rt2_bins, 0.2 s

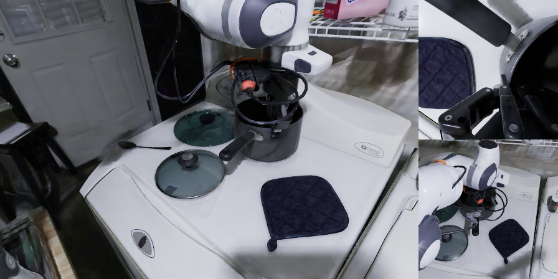R 623 -178 100, -1 0 -100, 67 75 0, 7. Camera 194 -444 433, 52 64 -57, 73 -68 -8

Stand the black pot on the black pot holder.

0 128 128 139 128 128 128 255
